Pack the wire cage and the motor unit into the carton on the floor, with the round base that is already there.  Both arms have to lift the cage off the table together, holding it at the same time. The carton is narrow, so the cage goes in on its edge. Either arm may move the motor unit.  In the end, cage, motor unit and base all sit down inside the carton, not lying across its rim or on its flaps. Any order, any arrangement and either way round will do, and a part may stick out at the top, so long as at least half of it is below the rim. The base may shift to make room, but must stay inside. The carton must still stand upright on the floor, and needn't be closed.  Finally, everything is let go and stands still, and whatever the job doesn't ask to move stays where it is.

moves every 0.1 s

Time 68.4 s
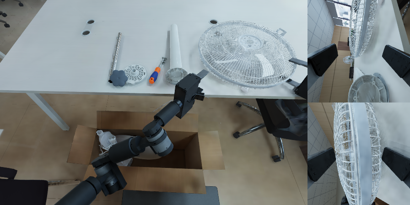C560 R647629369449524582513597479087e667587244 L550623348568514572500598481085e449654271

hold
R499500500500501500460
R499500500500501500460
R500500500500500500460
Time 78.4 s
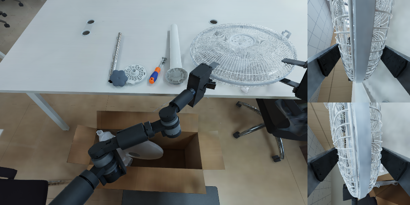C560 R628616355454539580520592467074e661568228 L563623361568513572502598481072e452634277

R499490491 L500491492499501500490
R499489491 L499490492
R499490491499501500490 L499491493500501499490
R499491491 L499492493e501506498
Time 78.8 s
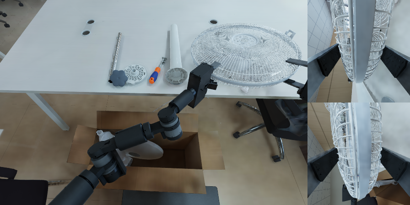C560 R627612351455539580521592467074e660565223 L563620358569513571502598480072e452634277

R499490491499501501490 L499491492500502500490e502505498
R499490491498502501490 L500491492
R498490490 L499491492499501500490
R498489490 L499491492
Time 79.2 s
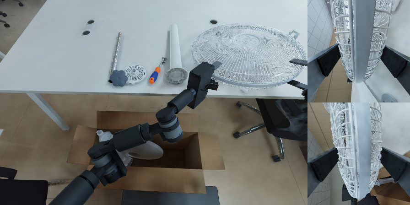C560 R627608347456541580520591465074e658562219 L563616354570514570502597478072e452635277

R498490490498501500490 L499490492499501500490
R498489489 L499490491
R498490491499501501490 L499492493500501500490e501502499
R499495496 L499496497e502504499
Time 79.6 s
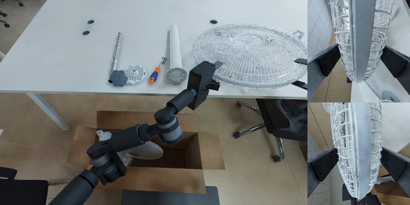C560 R626605344457542580520591463074e656559215 L562613351571515569502597476072e451634277

hold
hold
hold
R499496495499502501490 L500496496500501500490
R498492491 L499493492
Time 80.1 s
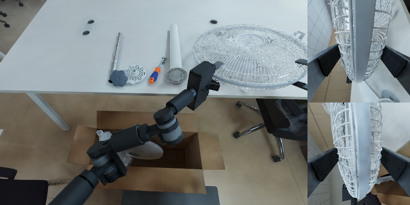C560 R626604342458543580520590462074e655558213 L562612350571516568502597476072e451634277

R498490490498501500490 L498491491499501500490
R498491489498502500490 L498492492498502500490
R497491489 L499492492
R497491490498501501490 L499492492499501500490
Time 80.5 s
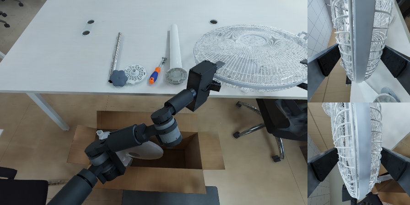C560 R625600337460545580520589460074e651556208 L561609346573517566502596473072e450632278

R498490489498501500490 L498492491
R498491490499501500490 L498493492499501500490
R497492490498502501490 L498494493499502500490
R496492490 L498493492
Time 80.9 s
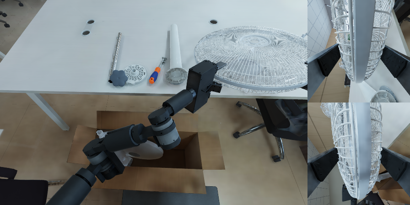C560 R624597333461547580520588457074e647553204 L560606343574518565502596471072e449630279

R496491489499502500490 L497492491499502500490e500501500
R497492488498502500490 L497493491
R497492489 L498494491499501500490
R496491489498502500490 L498493491499502500490
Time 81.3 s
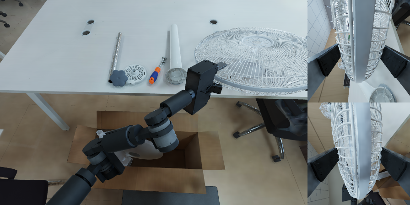C560 R622593328463549579519587455074e643552200 L559603339575519563502595468072e449630279

R497491489 L498493491499502500490
R497492490499501500490 L498494493
R496493490498501501490 L498494493499501500490
R496493489498502500490 L498494492499502500490
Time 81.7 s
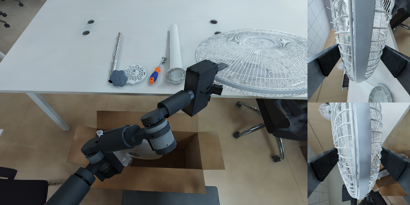C560 R621590324465551579519586453073e638550196 L558601336577521561502594466072e448629279

R496493489 L497494491499502500490
R495492489498502500490 L497494491499502500490
R495492489 L497494491499502500490
R496492488498501501490 L497494492499502500490
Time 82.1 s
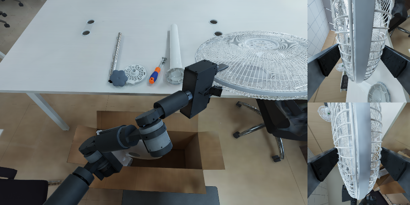C560 R619587319467553578518585450073e633549191 L557598332578522558501593464072e447627280

R496492488498502501490 L497494491
R496493490 L497494492499501500490
R495493490499502500490 L497495493
R495493489498502500490 L497495491499502500490
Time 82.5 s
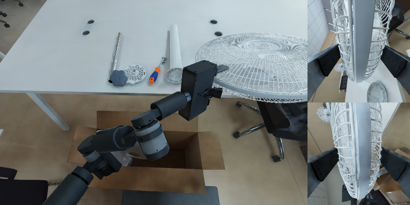C560 R618585314469555578517584448073e629549188 L555596329579523557501592462072e446626280

R495493489 L496495491
R494493489498502500490 L496494491499502500490
R494493488 L497495492499502500490
R495493488499502501490 L497495492499502500490
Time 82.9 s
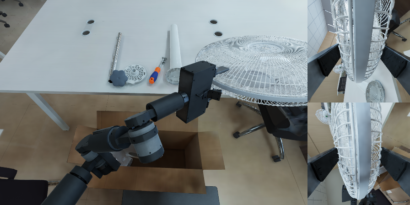C560 R616582309471557577516582445073e624549184 L554594325581524554500591459072e445625280

R495492489498502500490 L496495491499502500490
R495493491 L497496492
R495494490499501501490 L497496493499502500490
R494494489499502501490 L496496492
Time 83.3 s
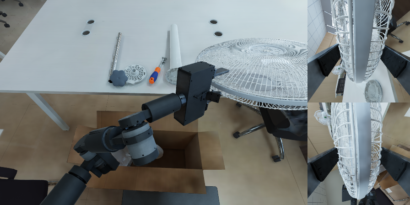C560 R613580305473559576515581443073e620549181 L552592321582525551500590457072e444624281

R493494489498502500490 L495496491499502500490
R493493488 L495496491499502499490
R493493489499502500490 L496496491499502500490
R493494489498502500490 L496496492499502500490e492494502
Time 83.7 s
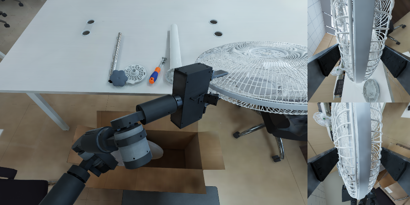C560 R611577300476561575514579441073e616550178 L550591318584525549499589455072e442623281

R494494489498502500490 L496496491499502500490e491495502
R494494490 L496496492
R494494490499502500490 L496497493500502500490
R493495489 L495497492499502499490
